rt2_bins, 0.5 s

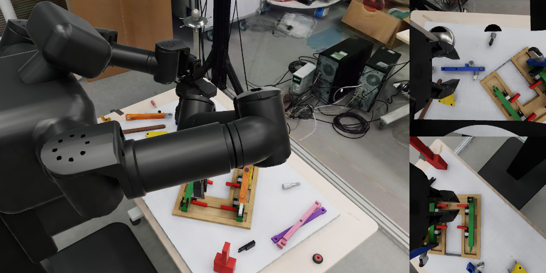R 321 -62 78, 3 -3 -100, 72 69 0, 23. L 475 240 74, 0 0 -100, -99 -12 0, 67. Camera -52 -630 977, 40 59 -70, 83 -56 0

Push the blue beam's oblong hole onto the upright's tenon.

0 128 128 128 128 128 128 198 128 128 111 128 128 128 131
